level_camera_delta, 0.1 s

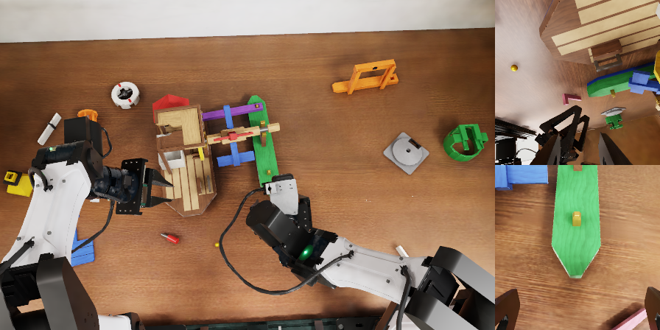R 67 848 259, -9 70 71, 98 -5 17, 79. L -157 774 253, 64 76 12, 6 -20 98, 26. Camera 914, 0 93 37, 100 0 0

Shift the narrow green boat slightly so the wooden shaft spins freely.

R493498512498501505495 L500500500500500500501
